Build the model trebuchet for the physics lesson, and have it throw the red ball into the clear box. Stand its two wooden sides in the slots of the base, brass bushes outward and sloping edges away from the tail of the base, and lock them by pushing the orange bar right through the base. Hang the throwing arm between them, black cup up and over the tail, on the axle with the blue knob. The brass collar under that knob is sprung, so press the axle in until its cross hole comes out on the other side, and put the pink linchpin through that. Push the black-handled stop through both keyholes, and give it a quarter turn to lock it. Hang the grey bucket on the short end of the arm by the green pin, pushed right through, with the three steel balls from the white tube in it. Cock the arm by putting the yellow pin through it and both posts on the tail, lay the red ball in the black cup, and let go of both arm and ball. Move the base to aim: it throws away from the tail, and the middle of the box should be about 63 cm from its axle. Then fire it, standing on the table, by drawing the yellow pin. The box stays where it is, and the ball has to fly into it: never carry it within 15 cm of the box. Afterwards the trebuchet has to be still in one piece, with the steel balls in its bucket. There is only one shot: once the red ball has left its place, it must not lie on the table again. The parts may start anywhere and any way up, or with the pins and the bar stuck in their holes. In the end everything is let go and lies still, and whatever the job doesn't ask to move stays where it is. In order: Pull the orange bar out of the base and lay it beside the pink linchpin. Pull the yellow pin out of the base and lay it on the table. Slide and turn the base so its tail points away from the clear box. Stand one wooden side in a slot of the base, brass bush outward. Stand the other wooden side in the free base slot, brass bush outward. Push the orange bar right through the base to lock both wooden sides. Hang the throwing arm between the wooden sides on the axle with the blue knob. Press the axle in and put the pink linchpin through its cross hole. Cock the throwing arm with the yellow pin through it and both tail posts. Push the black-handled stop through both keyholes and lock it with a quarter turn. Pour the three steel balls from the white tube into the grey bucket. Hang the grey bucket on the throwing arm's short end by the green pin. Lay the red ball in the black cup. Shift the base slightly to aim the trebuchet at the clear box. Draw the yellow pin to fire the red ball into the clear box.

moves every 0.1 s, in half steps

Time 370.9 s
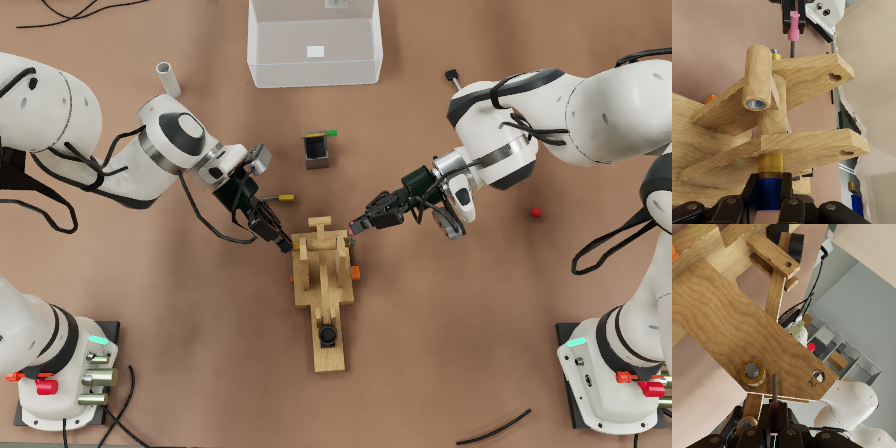C565 R507741359413529460509429430009e604624327 L477751353563553443503425434020e384624333

R514526520504506494490 L500506500
R512524521504506494490 L500506500
R510522522504506494490 L500506500
R510522522504506494490 L500506500
R511522524504506494490 L500506500
R510522522504506494490 L500506500
R509522520504504494490 L500506500
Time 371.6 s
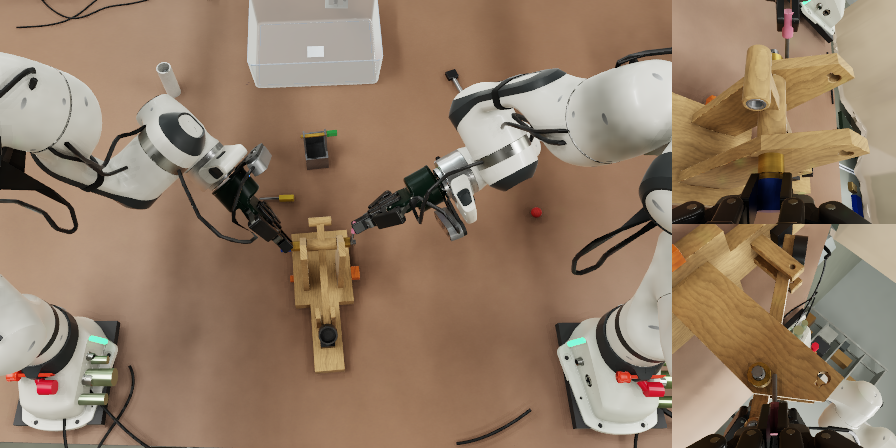C565 R508742360413530462507429430009e604624327 L477751353563553443503425434020e385624333

R506516513505502496490 L500506500
R501512506 L500506500
R499508503 L500506500
R499508503 L500506500
R499508503 L500506500
